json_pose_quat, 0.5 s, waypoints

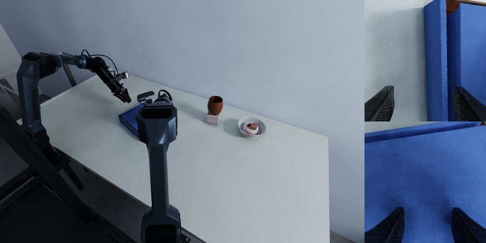R 391 77 66, 21 65 -73, 93 -37 -6, 43. L 426 250 80, 16 -48 -86, -26 -86 44, 55. Camera -109 -429 657, 63 39 -67, 52 -85 0
{"right": {"position": [0.391, 0.077, 0.066], "rotation": [0.230, -0.777, -0.510, -0.289], "gripper": 0.043}, "left": {"position": [0.426, 0.250, 0.080], "rotation": [0.239, 0.959, -0.107, 0.108], "gripper": 0.055}}

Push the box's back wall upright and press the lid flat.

{"right": {"position": [0.386, 0.053, 0.086], "rotation": [0.262, -0.855, -0.387, -0.224], "gripper": 0.044}, "left": {"position": [0.424, 0.234, 0.078], "rotation": [0.240, 0.959, -0.107, 0.110], "gripper": 0.056}}
